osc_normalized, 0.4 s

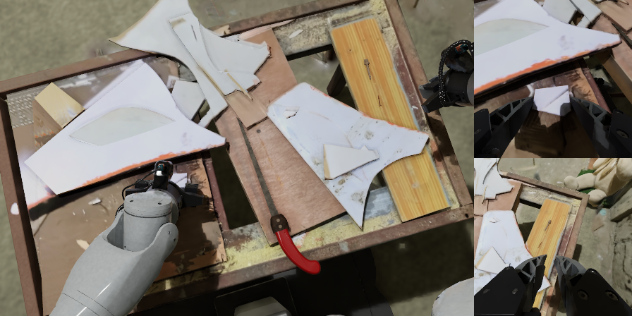R 372 -431 147, 41 14 -90, 32 -95 -1, 18. L 343 105 16, 39 -15 -91, -35 -94 0, 61. Camera 142 17 1100, 20 -5 -98, -27 -96 0

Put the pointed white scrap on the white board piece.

[0.000, 0.000, 0.000, 0.000, 0.000, 0.000, 0.55, 0.005, -0.057, 0.169, -0.006, -0.002, -0.004, 0.48]
